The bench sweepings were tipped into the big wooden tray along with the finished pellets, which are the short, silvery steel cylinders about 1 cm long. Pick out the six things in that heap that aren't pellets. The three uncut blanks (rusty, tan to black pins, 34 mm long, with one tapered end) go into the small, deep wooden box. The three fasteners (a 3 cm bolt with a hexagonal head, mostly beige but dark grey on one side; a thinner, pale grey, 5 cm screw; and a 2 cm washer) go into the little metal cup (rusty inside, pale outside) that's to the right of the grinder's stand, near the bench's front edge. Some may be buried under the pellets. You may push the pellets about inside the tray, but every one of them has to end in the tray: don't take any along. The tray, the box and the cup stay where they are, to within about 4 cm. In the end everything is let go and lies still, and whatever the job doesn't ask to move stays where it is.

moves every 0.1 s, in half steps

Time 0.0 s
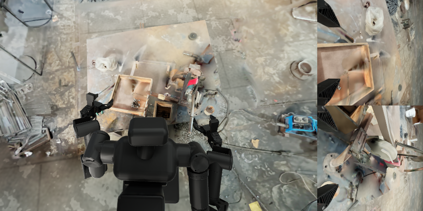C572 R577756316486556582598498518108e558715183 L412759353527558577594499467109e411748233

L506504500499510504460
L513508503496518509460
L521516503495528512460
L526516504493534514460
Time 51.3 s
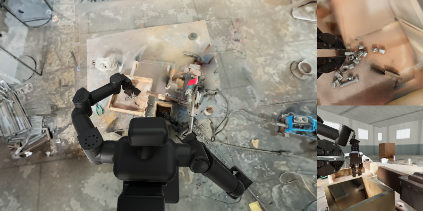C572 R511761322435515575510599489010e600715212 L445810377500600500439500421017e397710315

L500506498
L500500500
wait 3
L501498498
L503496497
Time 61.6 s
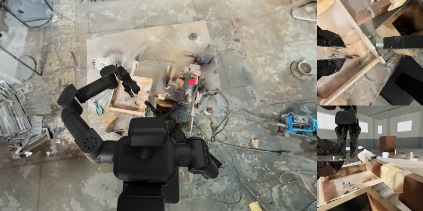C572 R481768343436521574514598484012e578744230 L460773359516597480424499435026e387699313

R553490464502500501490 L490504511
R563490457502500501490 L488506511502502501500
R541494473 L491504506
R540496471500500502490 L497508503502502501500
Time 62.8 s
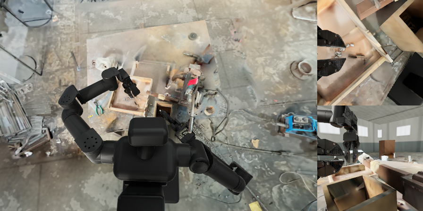C572 R510763323436519574512598486012e603714216 L458779360513598485422500437026e387700312

R550500460492500492490 L499516496502502501500
R557500450489498490490 L497520495503502503500
R536504464492498494490e524436496 L499512496
R536506464489498490490e514436490 L499512496
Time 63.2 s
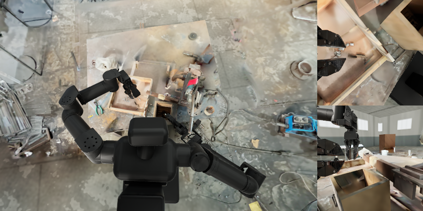C572 R519763316436526573518597481012e610698216 L457782359511598486421500438026e387701312

R550506460486498485490 L498516499502502501500
R558508454483498482490 L497520497503502503500
R539508465487498489490 L499512496
R547508475487500489490 L501512496502502501500
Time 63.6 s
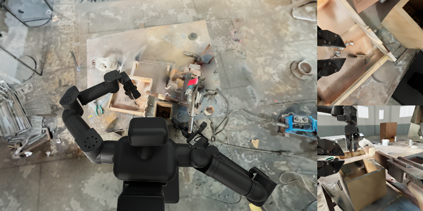C572 R528764309438539568527592472012e610685211 L457785359510599488421500439026e387702312

R560510478484498486490 L500516498
R573510477483500482490 L497520495503502503500
R546506488491500488490e482472472 L497514497
R549506498491500488490 L499512496
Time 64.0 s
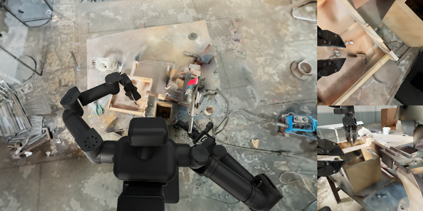C572 R539766305442551563536586463012e607677206 L457788359508599490420500440026e387703311

R563510502486500485490 L500514498502502501500
R578512507485500481490 L497520497
R550506503491498488490 L499514496500502502500
R550506510491498488490 L500512498501502504500
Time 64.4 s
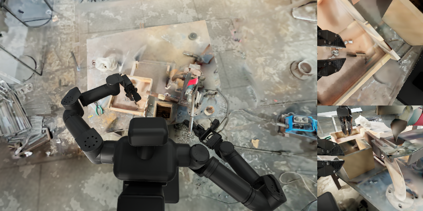C572 R551768306447562557544578456012e607674206 L457790358507599491419500441026e387704311

R561512513486500485490 L500514498503502503500
R573514520485498483490 L497518497503502503500
R545508513491498490490 L497514497
R547508515491498490490 L499514496502502501500
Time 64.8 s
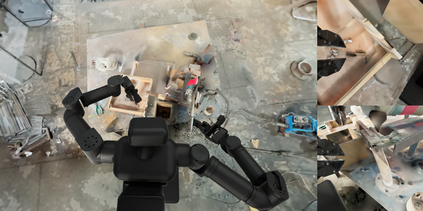C572 R562770308453572551551569449012e610673210 L457793358505600493419500442026e388705311

R557512512486498487490 L500516498
R573514520485498483490 L499518494502502501500
R545508515491500490490 L497512497
R544510520491500488490 L497512497500502502500
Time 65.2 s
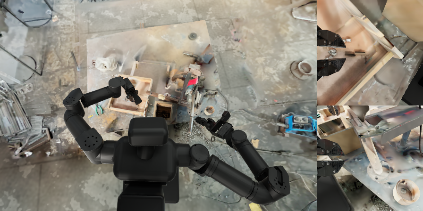C572 R573773311460580544557559444012e612673216 L457796357504600494418500443026e388705311

R555516521484498486490 L498516499503502503500
R567518528483496482490 L497520497
R542510520491498488490 L499512496
R535514524489498488490 L500510498502502501500
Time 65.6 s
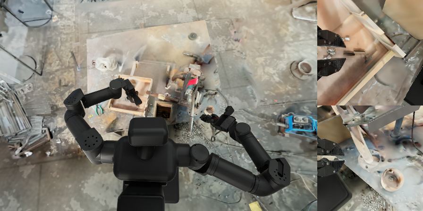C572 R584776315468588534564547439012e616675224 L456798357503600496417500444026e389706311

R547522529484498486490 L498514499
R551522538483498484490 L499516494500502502500
R550526541481498482490 L499516496501502504500
R545528546481498482490 L500516498
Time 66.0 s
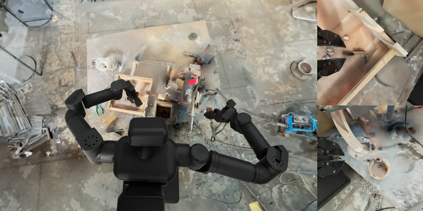C572 R595781321479595522569530434012e619678237 L456801357502600497416500445026e389707311

R539526546483498484490 L497514497502500501500
R536526542483498484490 L496512499
R531526540486498485490 L497510497502502501500
R524522537488498487490 L496510499
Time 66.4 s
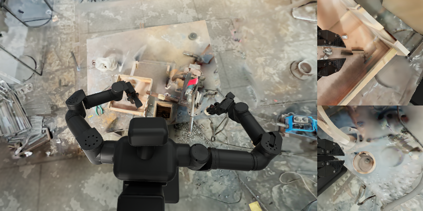C572 R603787329491599511573514433012e620682252 L456803356501600499416500446026e389708311

R522518529489498490490 L498508499
R509510520493498496490 L498504500
R510506516495500495490 L500504500
R510508516495500495490 L498506499
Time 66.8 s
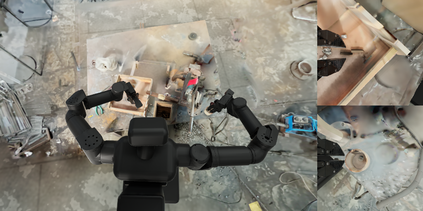C572 R606789333495600505573507432012e619684259 L456804356501600499416500446026e389708311

R508508516495498495490 L498506499500500502500
R505508513497498495490 L498504499
R505506511 L498504500
R506506509497500497490
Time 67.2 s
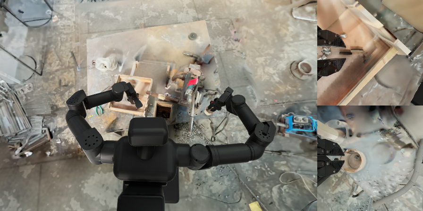C572 R607790335498600503574504433012e618685263 L456805356500600499416500446026e390709311

R506506507495500497490 L498504499
R504506507 L500504498502502501500
R504506507497500497490
R501504504
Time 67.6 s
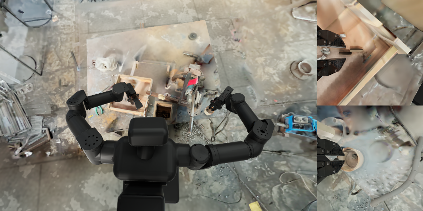C572 R609791336500600500574500433012e617686266 L456805356500600500415500447026e390709311

R497502503
hold
hold
L498506500500500500493
L498510500500500500493
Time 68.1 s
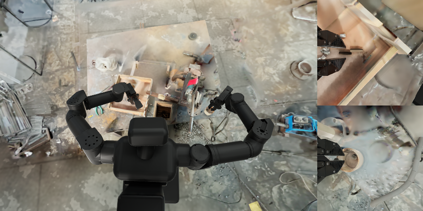C572 R609791336501600500574500433012e617686267 L456806356500600500416500446023e390709310

L496514501500500500494
L498512500
L498512499
L500512498
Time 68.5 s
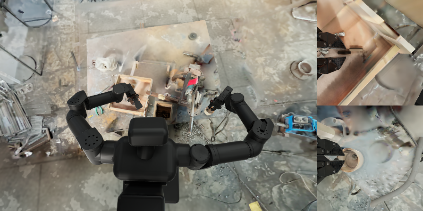C572 R609791337501600500574500433012e617686267 L455808356500600500416500446019e390710310

L500512498
L500510500
L500510500
L500510500
